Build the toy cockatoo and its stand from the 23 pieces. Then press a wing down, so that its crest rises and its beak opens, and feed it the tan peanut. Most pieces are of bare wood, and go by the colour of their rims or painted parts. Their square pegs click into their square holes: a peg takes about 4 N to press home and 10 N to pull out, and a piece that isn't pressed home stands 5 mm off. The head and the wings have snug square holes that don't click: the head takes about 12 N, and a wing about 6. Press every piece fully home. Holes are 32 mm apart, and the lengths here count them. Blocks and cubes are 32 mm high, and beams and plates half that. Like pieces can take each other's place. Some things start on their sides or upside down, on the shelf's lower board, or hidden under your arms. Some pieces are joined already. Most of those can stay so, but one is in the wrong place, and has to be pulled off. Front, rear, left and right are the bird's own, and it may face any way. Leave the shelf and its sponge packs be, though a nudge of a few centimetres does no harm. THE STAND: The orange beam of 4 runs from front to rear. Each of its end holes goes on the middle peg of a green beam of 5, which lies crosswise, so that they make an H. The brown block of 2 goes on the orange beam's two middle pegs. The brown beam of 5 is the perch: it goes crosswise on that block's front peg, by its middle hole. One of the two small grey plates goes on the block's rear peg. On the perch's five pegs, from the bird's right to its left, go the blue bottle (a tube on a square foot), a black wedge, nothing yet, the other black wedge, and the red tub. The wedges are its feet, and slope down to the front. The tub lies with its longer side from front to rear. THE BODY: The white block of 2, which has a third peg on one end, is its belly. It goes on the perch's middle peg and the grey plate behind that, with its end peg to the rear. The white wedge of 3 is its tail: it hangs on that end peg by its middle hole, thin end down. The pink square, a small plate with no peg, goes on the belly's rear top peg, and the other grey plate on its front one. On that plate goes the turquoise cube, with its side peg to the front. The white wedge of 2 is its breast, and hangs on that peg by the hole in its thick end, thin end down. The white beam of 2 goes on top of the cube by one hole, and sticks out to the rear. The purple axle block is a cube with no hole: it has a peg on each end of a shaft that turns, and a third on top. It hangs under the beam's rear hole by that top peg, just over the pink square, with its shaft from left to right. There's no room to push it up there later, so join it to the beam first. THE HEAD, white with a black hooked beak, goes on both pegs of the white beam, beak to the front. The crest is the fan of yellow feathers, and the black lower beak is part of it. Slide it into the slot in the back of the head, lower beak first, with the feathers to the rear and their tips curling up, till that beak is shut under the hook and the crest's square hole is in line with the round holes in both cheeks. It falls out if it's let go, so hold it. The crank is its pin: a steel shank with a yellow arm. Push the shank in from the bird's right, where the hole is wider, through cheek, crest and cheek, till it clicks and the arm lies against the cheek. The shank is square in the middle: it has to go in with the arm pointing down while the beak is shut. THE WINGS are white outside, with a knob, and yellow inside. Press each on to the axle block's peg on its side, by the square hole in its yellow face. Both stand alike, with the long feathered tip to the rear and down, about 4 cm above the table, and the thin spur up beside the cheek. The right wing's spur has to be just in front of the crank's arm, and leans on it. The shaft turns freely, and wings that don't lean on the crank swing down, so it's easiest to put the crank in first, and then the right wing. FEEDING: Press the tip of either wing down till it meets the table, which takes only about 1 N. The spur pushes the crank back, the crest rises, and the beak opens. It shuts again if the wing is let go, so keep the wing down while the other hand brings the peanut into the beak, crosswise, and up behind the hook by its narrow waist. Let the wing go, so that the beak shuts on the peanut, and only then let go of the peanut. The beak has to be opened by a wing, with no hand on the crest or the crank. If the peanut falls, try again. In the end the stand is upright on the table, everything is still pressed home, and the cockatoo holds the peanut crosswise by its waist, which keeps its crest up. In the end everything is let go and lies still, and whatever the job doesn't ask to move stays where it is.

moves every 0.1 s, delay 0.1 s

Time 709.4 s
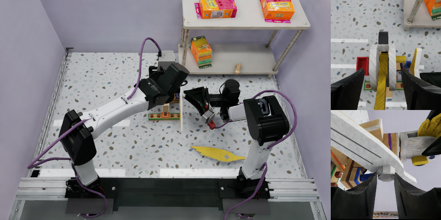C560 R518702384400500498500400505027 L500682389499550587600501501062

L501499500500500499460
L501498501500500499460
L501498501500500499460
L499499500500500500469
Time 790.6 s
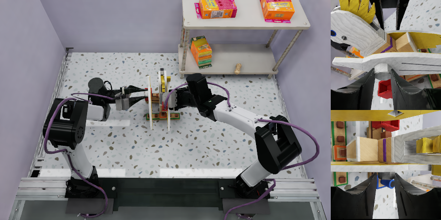C560 R504703384428552546496431572027 L480699384600499504503572430027

L502506494494502501490
L502507494494502501490
L502507494493502501490
L502506494494502501490
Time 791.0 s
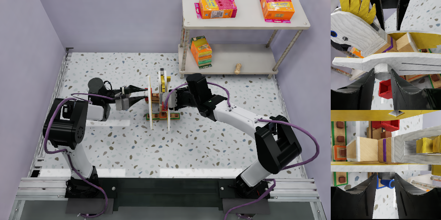C560 R504703384428552546496431572027 L480699384600499504503572431027

L502505494494502500490
L502505494495502500490
L502504494495502500490
L502506494494502501490
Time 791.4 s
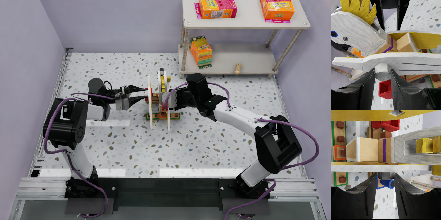C560 R504703384428552546496431572027 L480699384600498504504572431027

L502507494493502501490
L502507494493502501490
L502506494494502501490
L502505494495502501490
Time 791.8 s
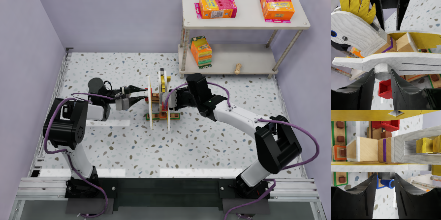C560 R504703384428552546496431572027 L480699384600499504503572430027

L502505494495502500490
L502504494495502500490
L502504494495502500490
L502506494494502501490
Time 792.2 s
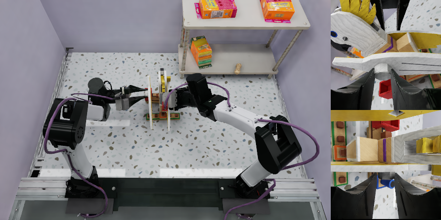C560 R504703384428552546496431572027 L480699384600498504504572431027

L502507494493502501490
L502507494493502501490
L502506494494502501490
L502505494495502500490
